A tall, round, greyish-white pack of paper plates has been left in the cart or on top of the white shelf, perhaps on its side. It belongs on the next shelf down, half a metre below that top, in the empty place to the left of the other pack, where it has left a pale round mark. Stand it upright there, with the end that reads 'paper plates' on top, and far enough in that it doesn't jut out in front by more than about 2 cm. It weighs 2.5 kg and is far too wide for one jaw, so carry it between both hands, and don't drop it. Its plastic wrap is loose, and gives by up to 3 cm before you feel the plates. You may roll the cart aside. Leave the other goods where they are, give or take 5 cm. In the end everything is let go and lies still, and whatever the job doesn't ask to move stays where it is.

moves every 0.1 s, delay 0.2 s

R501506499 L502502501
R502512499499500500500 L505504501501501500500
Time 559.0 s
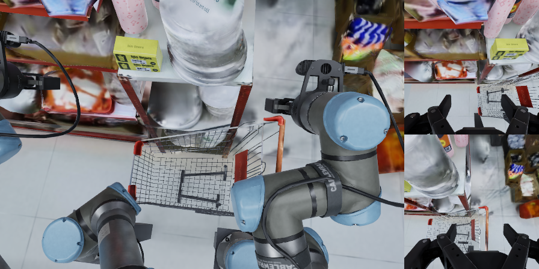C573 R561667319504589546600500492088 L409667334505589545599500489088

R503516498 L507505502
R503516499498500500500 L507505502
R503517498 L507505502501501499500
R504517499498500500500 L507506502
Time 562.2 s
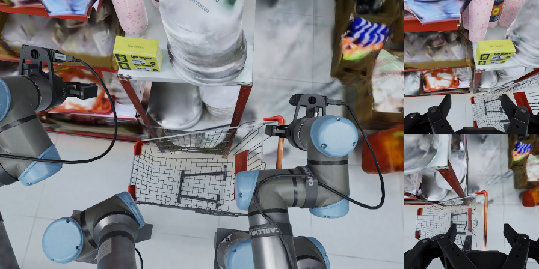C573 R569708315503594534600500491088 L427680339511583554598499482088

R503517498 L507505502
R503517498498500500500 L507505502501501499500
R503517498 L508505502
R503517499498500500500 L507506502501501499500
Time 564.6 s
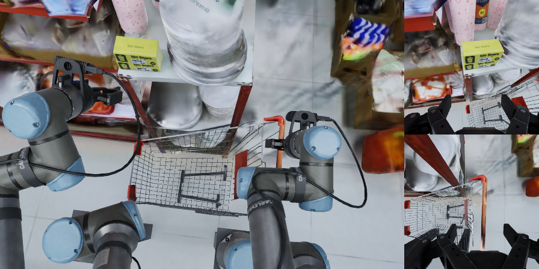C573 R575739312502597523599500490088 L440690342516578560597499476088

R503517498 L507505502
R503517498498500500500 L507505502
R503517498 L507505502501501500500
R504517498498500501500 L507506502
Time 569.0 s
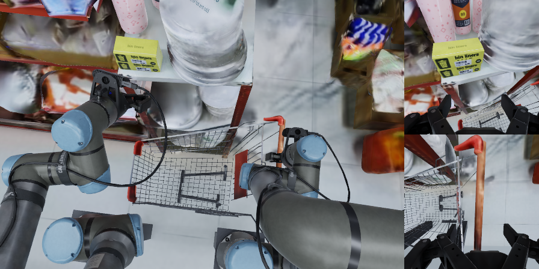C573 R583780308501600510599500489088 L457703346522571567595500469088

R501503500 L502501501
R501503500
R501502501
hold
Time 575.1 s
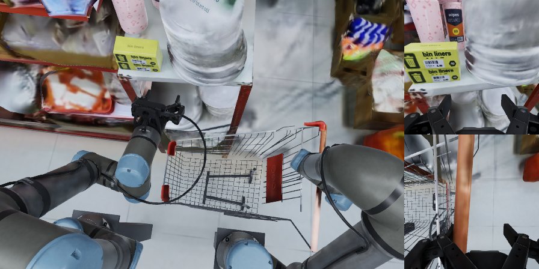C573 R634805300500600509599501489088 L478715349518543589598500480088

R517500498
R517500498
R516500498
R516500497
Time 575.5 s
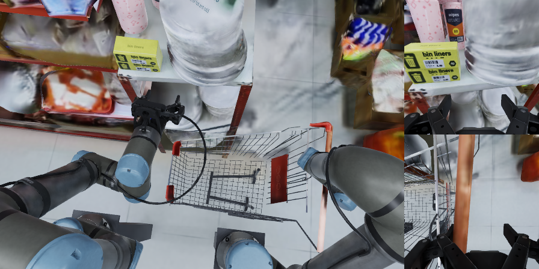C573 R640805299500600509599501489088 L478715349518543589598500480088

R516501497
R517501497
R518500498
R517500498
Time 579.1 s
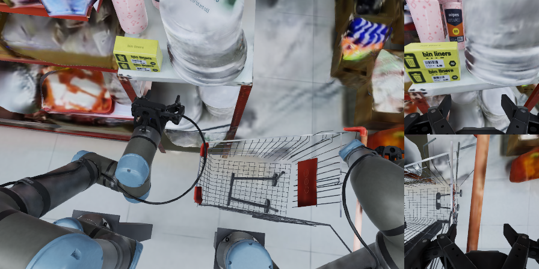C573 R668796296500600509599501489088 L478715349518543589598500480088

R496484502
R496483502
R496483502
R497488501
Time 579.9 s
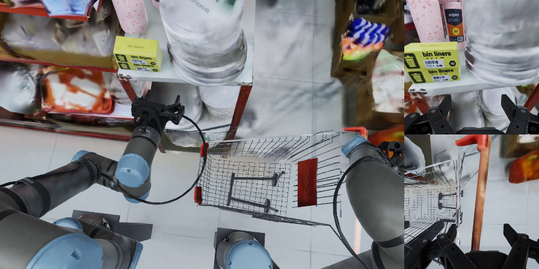C573 R665786298500600509599501489088 L478715349518543589598500480088

R497491502
R497491502
R497492502
R497493502
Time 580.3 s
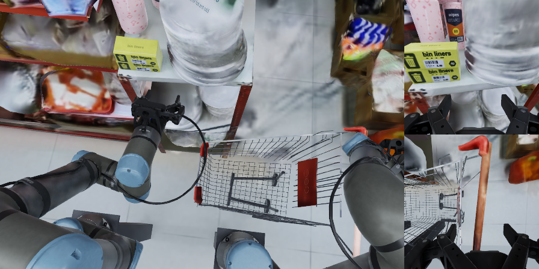C573 R665782298500600509599501489088 L478715349518543589598500480088

R498494501
R498495501
R498494501
R498495502
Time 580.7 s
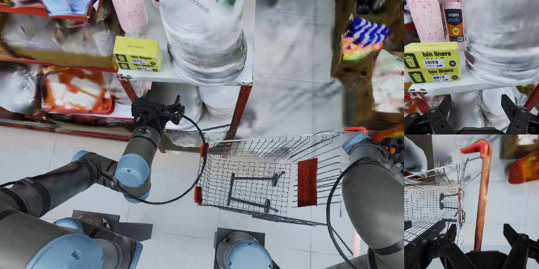C573 R664780299500600509599501489088 L478715349518543589598500480088

R498495501
R498496501
R499496501
R499497501
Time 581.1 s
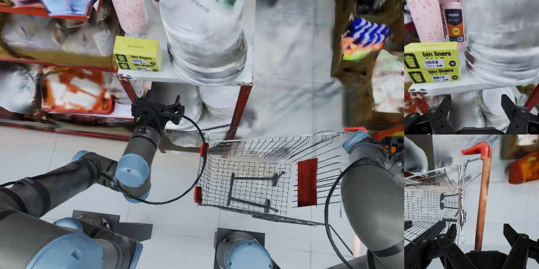C573 R663778300500600509599501489088 L478715349518543589598500480088

R499497501
R499496501
R499496501
R499496501
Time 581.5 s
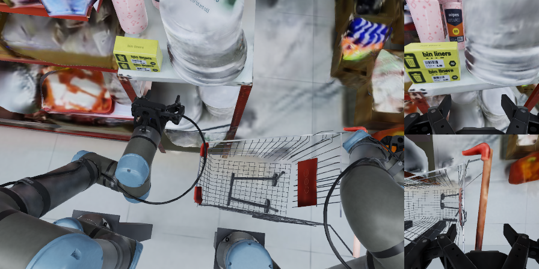C573 R663777300500600509599501489088 L478715349518543589598500480088

R499497501
R499497501
R499497501
R499496501
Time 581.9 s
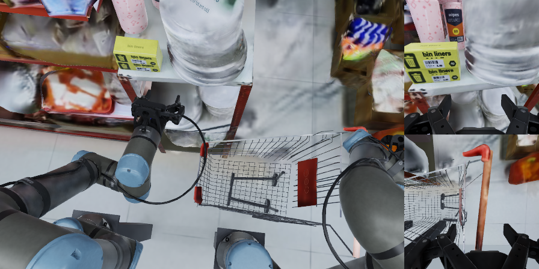C573 R663776300500600509599501489088 L478715349518543589598500480088

R499496501
R499497501
hold
hold
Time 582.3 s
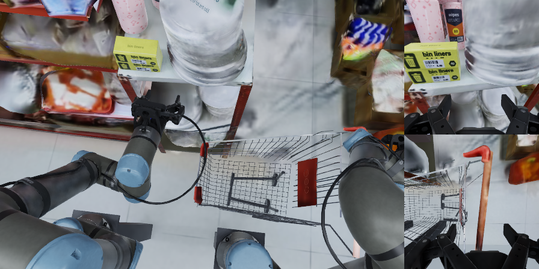C573 R662775300500600509599501489088 L478715349518543589598500480088

hold
R499495504 L502500500501500500500
R497491507 L503501500
R497487510500500501500 L504502501502499500500
R497487511 L503503501
R498487512501500502500 L504503501502499500500
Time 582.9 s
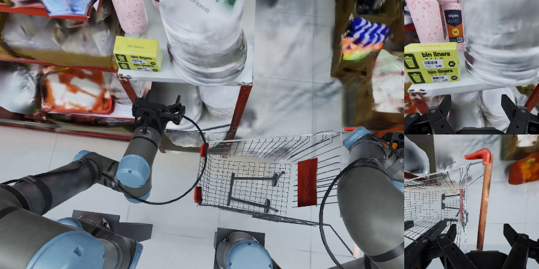C573 R662773302500600509599501489088 L478715349518542589598500480088

R497487512 L504502501
R497486511 L504502501502500500500
R496487511501500501500 L503502501
R497487511501500502491 L504503501502500500500
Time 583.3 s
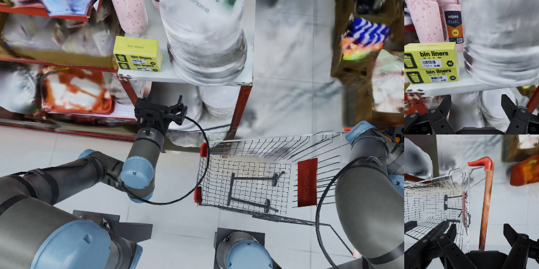C573 R661769305498600509599503489088 L480716350517540590598500481088

R497487511501500502491 L504503501
R497487511500500501491 L504503501502499499500
R496487511500500501500 L503502501
R497487512501501502500 L504503501
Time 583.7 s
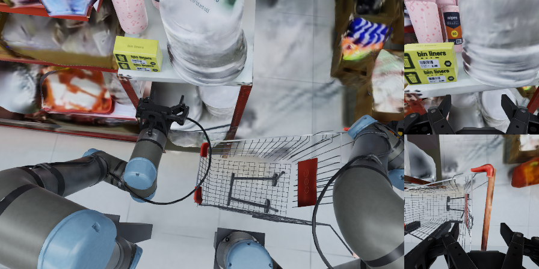C573 R659764309496599510599505489079 L481717350517538591598501481088

R497486511 L504502501501500500500
R497487512 L504503501
R497487511500500501500 L504502501502500500500
R497487511500500502495 L504502501
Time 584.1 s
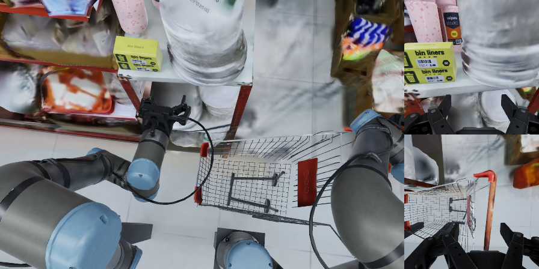C573 R658760313495599510599507488078 L482717351517537592598500482088

R497487511501500502495 L504502501502499500500
R496487511 L503503501
R497487512 L504503501502499499500
R497486511500500501500 L504503501
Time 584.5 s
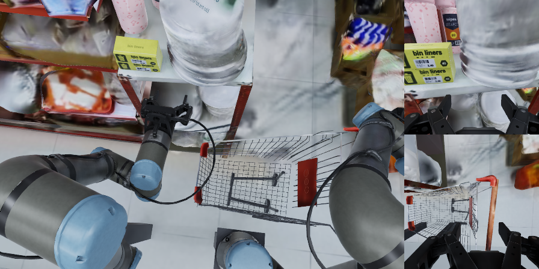C573 R657755317493599511599509488073 L483718351516535592598501482088

R497486512501500502500 L504502501
R496487511 L503502501501500500500
R497487511 L503502501
R497487511500500501500 L504503501502500500500
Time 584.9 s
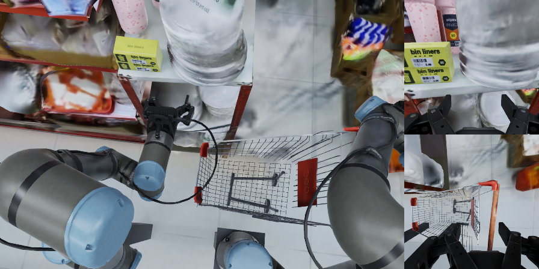C573 R656751320491599511599510488073 L485719351516533593599500483088

R497487511500500502500 L504503501
R496487512 L504503501502499500500
R496488511501500502500 L504503501
R497487511 L504503501502499500500
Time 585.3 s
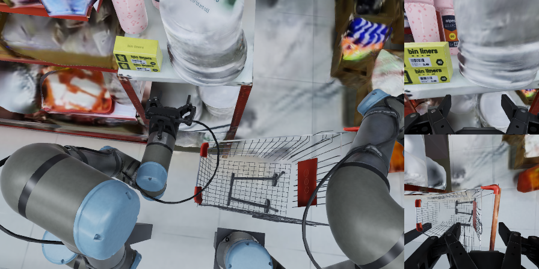C573 R654746324490599511599512488073 L486720352516531594599500483088

R497486511 L504503501
R497486512501500501500 L504502501502500500500
R496487511 L504502501
R496487511501500502491 L503503501502500500500
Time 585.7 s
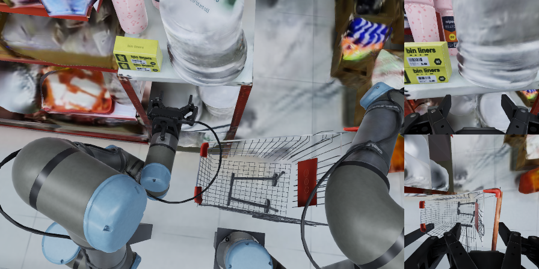C573 R653742328488599512598513488073 L487720352515529594599501484088

R496488511500500502491 L503503501
R496487512501500502491 L504503501502499499500
R496489512500500502500 L504502501
R495489511 L504503501
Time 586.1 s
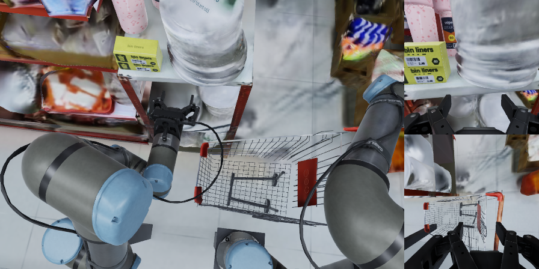C573 R652737332486598513598515488064 L488721353515527595599501484088

R496488512500500502500 L503503501501500500500
R495489511 L504503501
R496489511501500502500 L504503501502500500500
R494491510501500502495 L504502501
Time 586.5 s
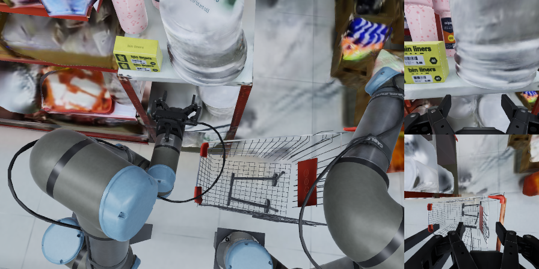C573 R650733336484598513598518488064 L489722353514526596599500485088

R494491511501500503495 L504503501502500500500
R493491512500500503495 L504502501
R493491513500500503500 L504503501502499500500
R492491512 L504503501
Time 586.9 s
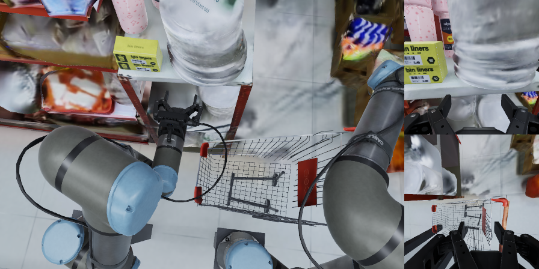C573 R648729339481597514597520489059 L491722354514524596599500485088

R492491512501500503500 L504503500502499500500
R492491512 L504503500
R494492511501500503500 L503502500
R492494510500500503495 L503503501501500500500
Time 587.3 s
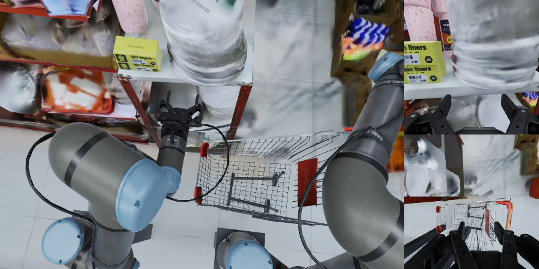C573 R645725343478597514597523489059 L492723354513522597599501486088

R492494510500500503495 L503503501502500500500
R490494512500500503495 L504503501
R490494512500500503500 L504503501502499500500
R489494512500500504500 L504503501
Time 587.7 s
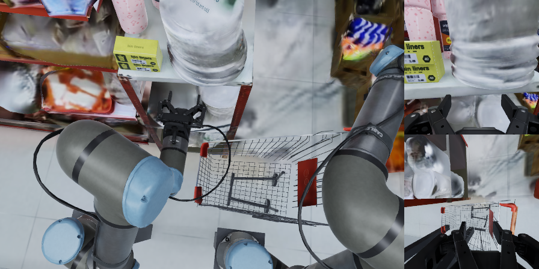C573 R643722347475596515596527489054 L493724354513520597599501486088

R490494512500500504500 L504503501
R490494512501500503500 L504502501501500499500
R491494511501500503500 L504503501
R490495511500500503494 L503503501502500499500
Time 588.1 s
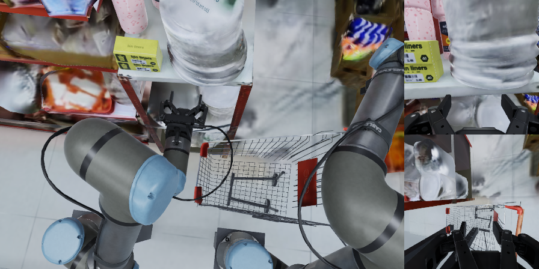C573 R639720351471595515595531489054 L495725355512518598599501487088

R490494511500500503494 L503503500
R489495512500500503495 L504503501502500500500
R489494511501500504500 L504503501
R489494512500500504500 L504503501502499500500
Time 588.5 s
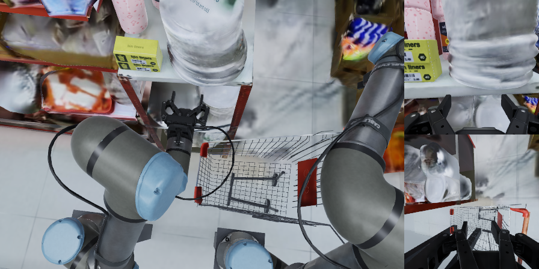C573 R635718355468593515593534489048 L496725355512516598599500487088

R489495512500500504500 L503503500
R489495512500500503500 L504503500
R490495511501500504500 L503503501501500500500
R489495511500500504495 L504503501
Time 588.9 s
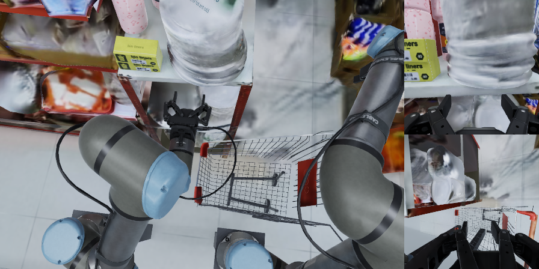C573 R631715359464592515592538489048 L497726355512514598599500488088

R489495512500500504495 L503503501502500500500
R489495512500500503495 L504503500
R489495512501500503500 L504503501502499500500
R489495512500500504500 L504503501
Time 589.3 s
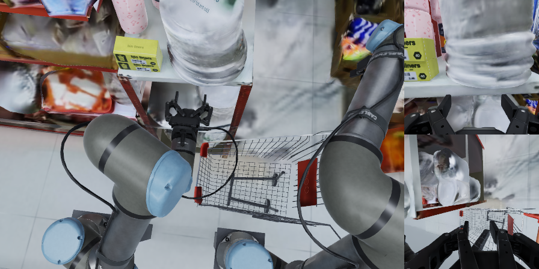C573 R627713363460590516590542489043 L498727356512512599599500488088

R489495512500500504500 L504503501502499500500
R489495512500500504500 L503503500
R490495511501500503500 L504503500
R490495512500499503494 L503503501501500500500
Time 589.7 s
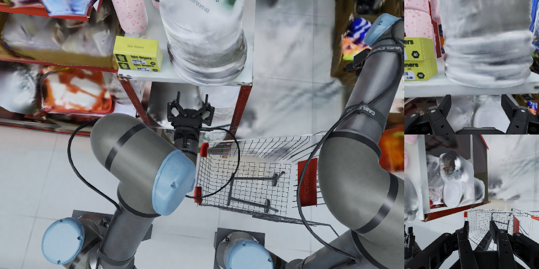C573 R624711367456588516588546490043 L499728356511510599599500489088

R490495512500500503494 L504503501502500500500
R489495512500500504495 L504503501
R489495511500500504500 L504503500502500500500
R489494512500500504500 L504503501
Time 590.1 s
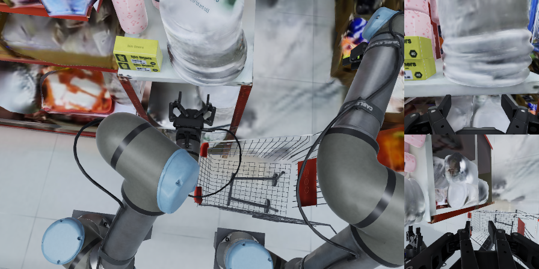C573 R620708371452586516586549490037 L501728357510508599599500490088

R489494512500500504500 L503503501502499500500
R489495512501500504500 L504503501
R489495511501500503500 L503503500
R489495511500500503495 L502502500
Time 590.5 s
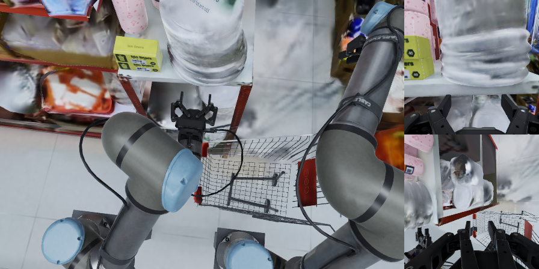C573 R616706374448584517584554490037 L502729357510506599600500490088

R489495512500500503495 L501502500
R489495512500500504495
R489495512501500504500
R489494512500500504500
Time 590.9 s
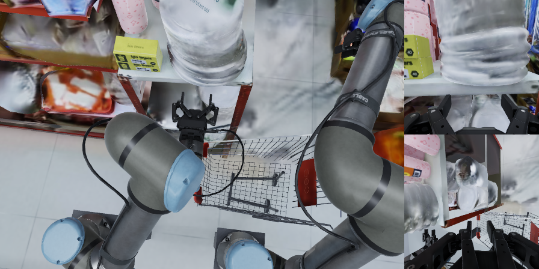C573 R612704378445582517582557490032 L503729357510506599600500490088

R489495512500500503500
R489495512500500503500
R490495511500500503500
R489495511500500504494
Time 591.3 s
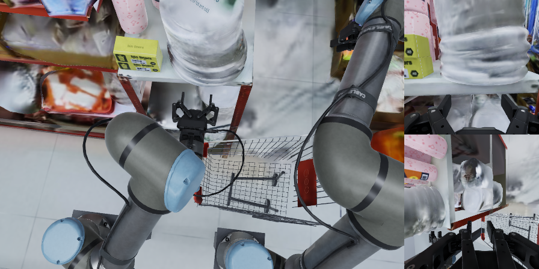C573 R608702382442579517579560491032 L503730357510506599600500490088

R488496511500500504494
R488497511501500504495
R488497512500500504500
R488497511500500504500
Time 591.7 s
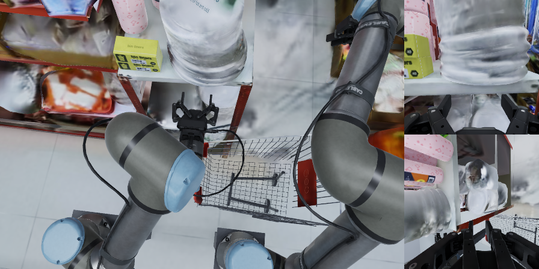C573 R604699386438577517577564491026 L503730357510506599600500490088

R487496512500500504500
R488496511501500504500
R491497509500500503500
R490499508500499503500
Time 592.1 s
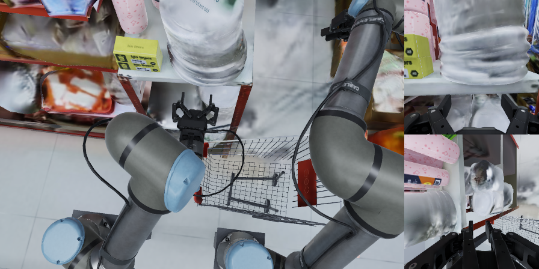C573 R600698390435574518573567491027 L503730357510506599600500490088

R488501508500499503500
R485501510500500504500
R486501510500500504500
R485501509500500505500
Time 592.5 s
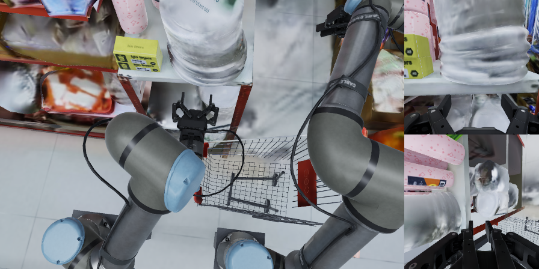C573 R596697393432571518571570492027 L503730357510506599600500490088

R485501509500500505500
R486500508500500504500
R487503508500500504500
R486504508500500504500
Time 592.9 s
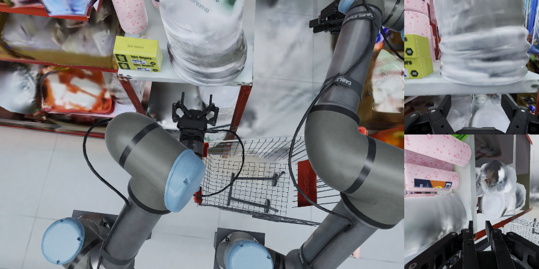C573 R590696396428567518567574492027 L503730357510506599600500490088

R485504508500500504500
R485504508500500504500
R485504508500500504500
R485504508500500505500
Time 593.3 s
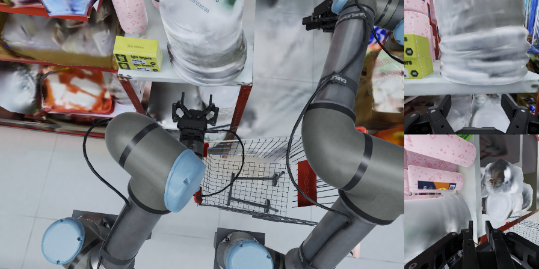C573 R585697399425564518563577492027 L503730357510506599600500490088

R486504507499500504500
R486504507500499504500
R485504507500499504500
R485504508500500504500
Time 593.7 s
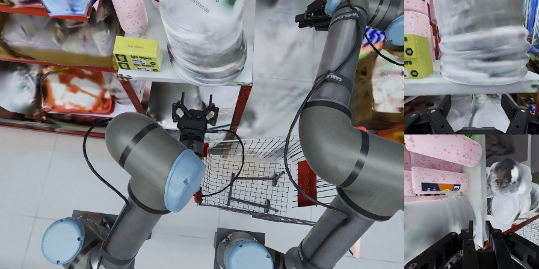C573 R580697401422560518559580492027 L503730357510506599600500490088

R485504508500500504500
R485504508499500504500
R485504508500500505500
R486503507500500504500
